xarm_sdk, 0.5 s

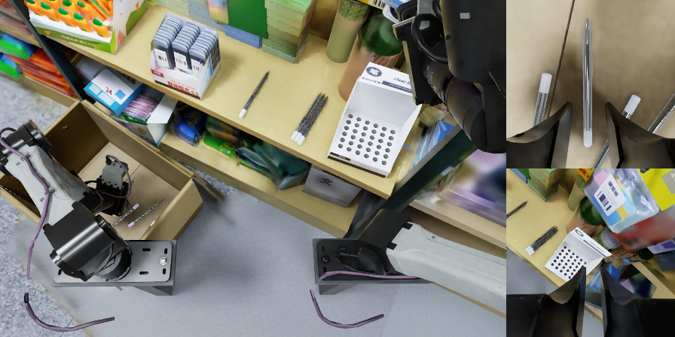R 175 -207 811, 90 -1 -44, 17 -92 37, 15. L 259 385 26, 54 -20 -82, -34 -94 0, 36. Camera -116 -5 1154, 39 -2 -92, -1 -100 1
right.set_servo_cartesian([175.4, -206.6, 810.5, 140.0, -55.2, 44.8])
right.set_gripper_position(148)
left.set_servo_cartesian([258.9, 385.3, 25.9, 179.7, -35.3, -20.0])
left.set_gripper_position(349)

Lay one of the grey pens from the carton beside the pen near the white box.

right.set_servo_cartesian([176.6, -204.2, 811.5, 140.4, -56.0, 44.8])
right.set_gripper_position(143)
left.set_servo_cartesian([264.7, 390.9, 38.3, 180.7, -35.7, -20.6])
left.set_gripper_position(0)
